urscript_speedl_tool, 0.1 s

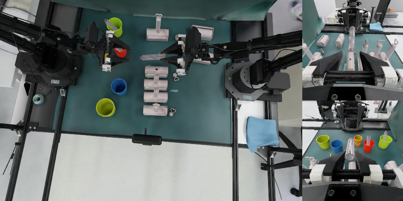R 53 677 315, -95 30 6, 7 0 100, 20. L -84 672 324, 98 19 -5, -5 -1 -100, 42. Camera 901, 1 98 20, 100 -1 0

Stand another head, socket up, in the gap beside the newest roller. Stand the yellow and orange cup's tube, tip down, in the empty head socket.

speedl(in_tool([-0.025, 0.006, 0.001, -0.06, -0.47, 0.01]), a=5) # right
rq_move(255) # right
speedl(in_tool([-0.117, -0.008, -0.052, -0.02, -0.13, -0.03]), a=5) # left
rq_move(92) # left
